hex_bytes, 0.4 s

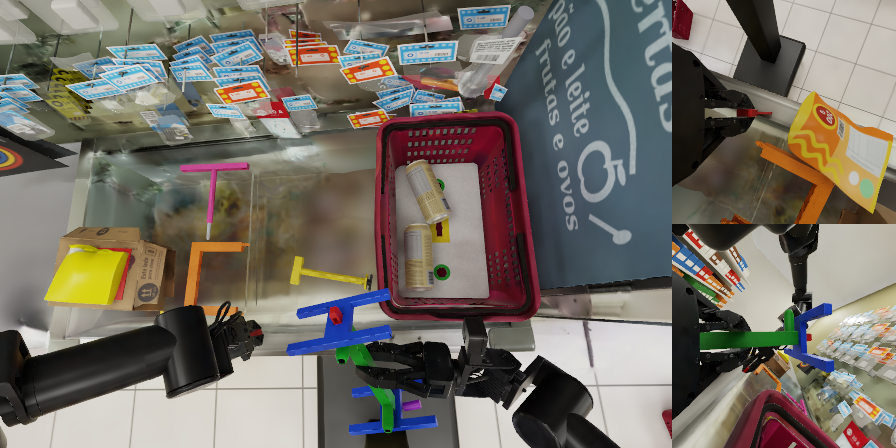R -39 684 -102, -100 -4 7, 2 68 73, 29. L -316 865 -66, 0 100 0, -37 0 93, 14. Camera 882, -13 96 24, 99 13 0

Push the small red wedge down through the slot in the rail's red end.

800800800800800800FFF7E97EA5578427D1879FFF
